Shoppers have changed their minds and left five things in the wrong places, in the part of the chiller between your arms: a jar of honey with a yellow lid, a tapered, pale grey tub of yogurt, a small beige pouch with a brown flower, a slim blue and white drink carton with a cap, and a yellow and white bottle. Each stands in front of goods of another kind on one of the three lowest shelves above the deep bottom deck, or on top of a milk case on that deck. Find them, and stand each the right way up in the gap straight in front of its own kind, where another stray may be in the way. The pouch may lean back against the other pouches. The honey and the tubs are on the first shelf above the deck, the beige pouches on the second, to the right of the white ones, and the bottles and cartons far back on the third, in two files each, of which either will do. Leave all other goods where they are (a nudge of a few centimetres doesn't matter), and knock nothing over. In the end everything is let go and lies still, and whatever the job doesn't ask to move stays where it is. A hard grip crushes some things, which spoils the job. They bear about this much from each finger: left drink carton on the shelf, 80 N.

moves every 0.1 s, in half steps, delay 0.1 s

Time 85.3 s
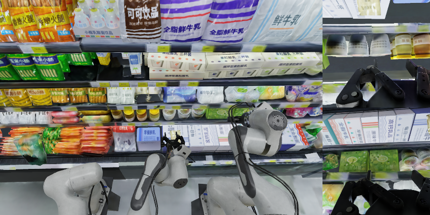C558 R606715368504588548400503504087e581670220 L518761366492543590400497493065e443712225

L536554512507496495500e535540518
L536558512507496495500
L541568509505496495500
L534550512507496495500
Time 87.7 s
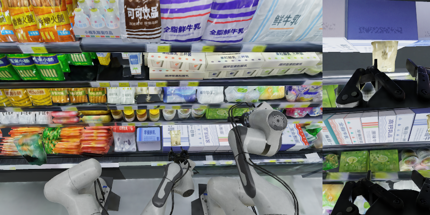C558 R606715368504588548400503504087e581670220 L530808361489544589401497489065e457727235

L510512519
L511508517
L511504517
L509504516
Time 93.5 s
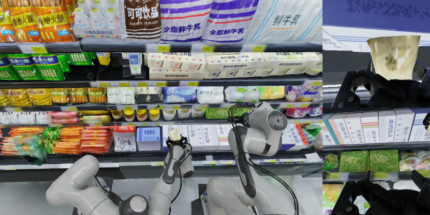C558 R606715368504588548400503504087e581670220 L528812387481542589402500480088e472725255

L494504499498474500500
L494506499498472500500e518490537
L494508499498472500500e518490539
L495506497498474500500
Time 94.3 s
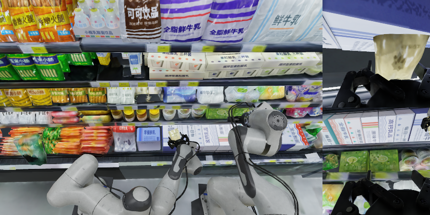C558 R606715368504588548400503504087e581670220 L527812388465542584408500462088e475724262

L494504492500494502500
L494504492
L495504493
L498502498
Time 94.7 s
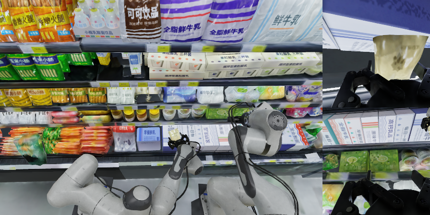C558 R606715368504588548400503504087e581670220 L527812387463542583408500460088e476724263

hold
hold
hold
hold
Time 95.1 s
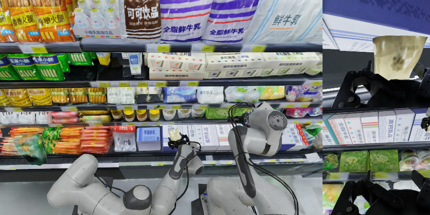C558 R606715368504588548400503504087e581670220 L527812387463542583409500459088e476724263

hold
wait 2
L498500498500500500460
L498500500500500500460
L498500500500500500460
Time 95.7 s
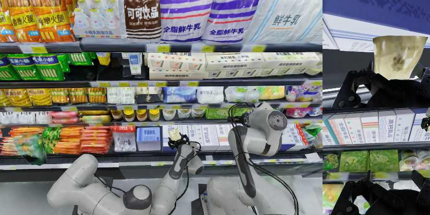C558 R606715368504588548400503504087e581670220 L527812387463542583409500459075e476724263

L498500500500500500460
L498502502500500500460
L497502503500502500460e503490505
L497502503500502500460e503490507
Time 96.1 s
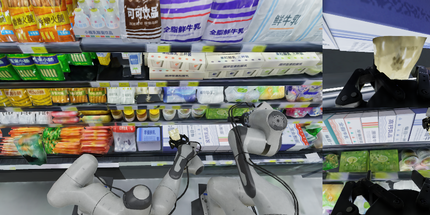C558 R606715368504588548400503504087e581670220 L527812387463542583409500459068e476723263

L497502503
L498490502
L498476500
L498456498
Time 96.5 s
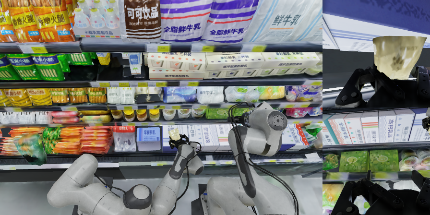C558 R606715368504588548400503504087e581670220 L527812386463542583409500459068e476722263

L499438494
L495410487
L490388479
L468368480502508502490
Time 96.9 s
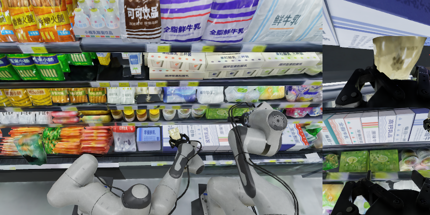C558 R606715368504588548400503504087e581670220 L527805386463543582409501458068e474717261

L447360480499514504490
L425356485499518506490
L410358488497520505490e421402414
L402362488497520505490e414404419
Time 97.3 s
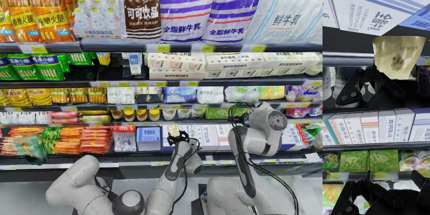C558 R606715368504588548400503504087e581670220 L521786385467541585407502464068e468705253

L402364488497522503490
L404364488497522503490
L407366487495522503490
L407368487495522503490
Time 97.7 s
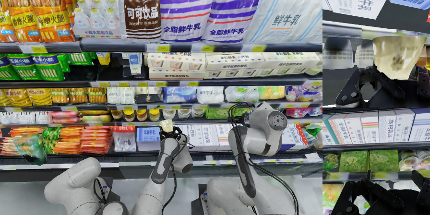C558 R606715368504588548400503504087e581670220 L508766385475540588404501472068e457694244

L409372487493524503490
L410374488495524503490
L412376488495524503490e384442453
L415376487495524503490
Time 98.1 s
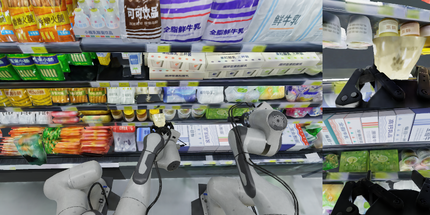C558 R606715368504588548400503504087e581670220 L496747384482541589402501480068e443683238

L417372487498524502490
L421372488500524502490
L423374488500524502490
L434390499500522502490
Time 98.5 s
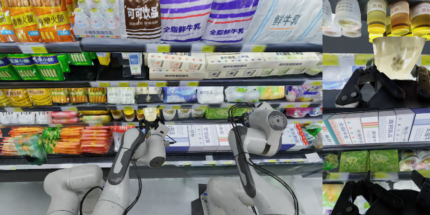C558 R606715368504588548400503504087e581670220 L483729384490543590401500489068e428677233

L446406510502522502490
L466436515502516500490
L482458516504512501490
L494472515503510503490
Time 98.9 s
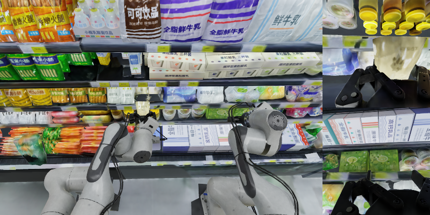C558 R606715368504588548400503504087e581670220 L476719386495544590400501494068e419673233

L501476515503510503490
L501474513503508503490
L502474511504508501490
L503474507504506501490
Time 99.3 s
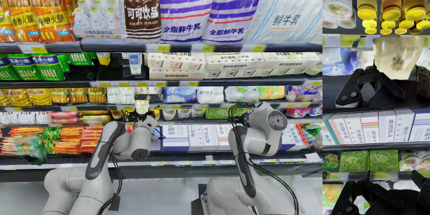C558 R606715368504588548400503504087e581670220 L475719388496544590400500495068e420672234

L505474503504506501490
L505474503504506501490
L505474503504506501490
L504476501504506501490
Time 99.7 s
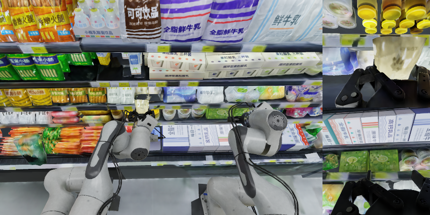C558 R606715368504588548400503504087e581670220 L475718388497544590400500497068e420672234

L502482500
L502490498
L503494497
L501496496
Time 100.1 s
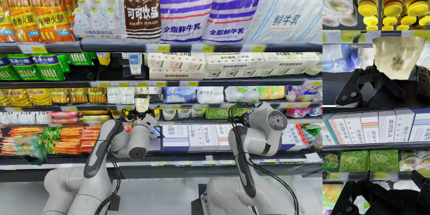C558 R606715368504588548400503504087e581670220 L476717389499543590400500498068e420672234

L501498496
L501498496
hold
hold
hold
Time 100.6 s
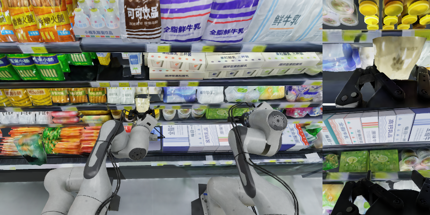C558 R606715368504588548400503504087e581670220 L476716389499542591400500499068e420672234

L496502499
L496504499
L496504499
L496504499
L496504518
L496504536
L497504559
L501506576
L509506586
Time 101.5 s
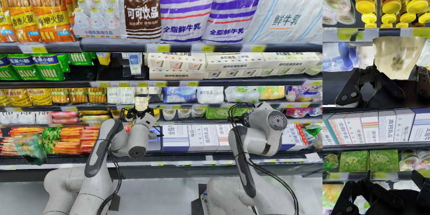C558 R606715368504588548400503504087e581670220 L473716393497541591400499497068e424672236

L516508592
L520506593
L523506589495502497490
L523504569495504495490
